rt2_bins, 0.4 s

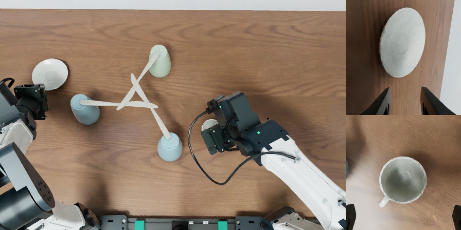R 263 -108 107, 34 19 -92, 47 -88 0, 91. L 391 422 88, 77 3 -63, 64 -1 77, 29. Camera 28 35 899, 34 -1 -94, 0 -100 1

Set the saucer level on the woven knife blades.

0 128 128 128 128 128 128 0 127 131 127 126 126 132 172
